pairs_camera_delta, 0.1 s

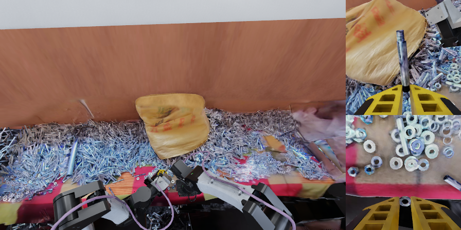R 56 362 800, -11 56 82, 99 -1 14, 13. L -44 275 794, 48 -52 70, 75 66 -3, 7. Camera 1189, 1 -69 -73

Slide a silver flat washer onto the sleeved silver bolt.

R: position x=+2 y=-43 z=-49 rotation rx=-2.9 ry=-5.0 rz=-0.1 grip=-13 | L: position x=+0 y=+0 z=+0 grip=-7
